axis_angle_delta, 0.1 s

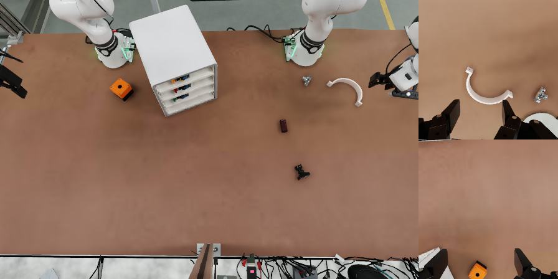R 548 -520 529, 9 1 -100, -2 -100 -1, 89. L 351 691 249, -27 4 -96, -17 -99 0, 59. Camera 859 32 1049, -33 -2 -94, 0 100 -2

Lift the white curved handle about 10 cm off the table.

left position: -1.3 2.5 -3.3; rotation: 0.32 0.48 -0.82 3.1; gripper: 6.0
